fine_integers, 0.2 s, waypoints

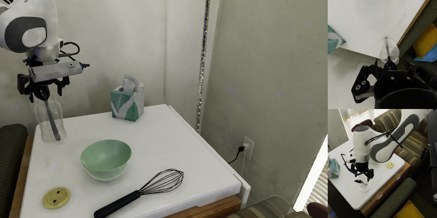R 678 355 171, 5 30 -95, -98 20 1, 88. Camera 328 -347 492, 75 48 -45, 55 -83 4
67826,35510,17076,-18248,22442,3011,8800

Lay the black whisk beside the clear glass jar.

68167,35425,17196,-18218,22399,2883,8800
